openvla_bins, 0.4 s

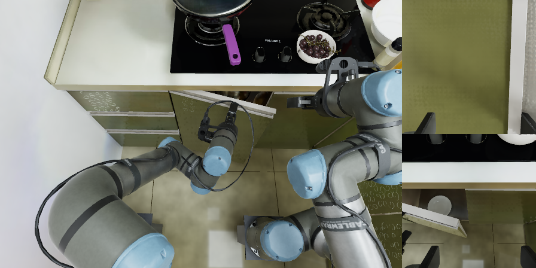R 310 -88 671, 1 -9 100, 100 0 -1, 88. L 121 -72 898, 24 -52 82, 15 -82 -56, 87. Camera 1409, -1 -38 -93

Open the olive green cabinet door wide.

128 128 128 128 128 128 255 121 142 122 126 133 143 254
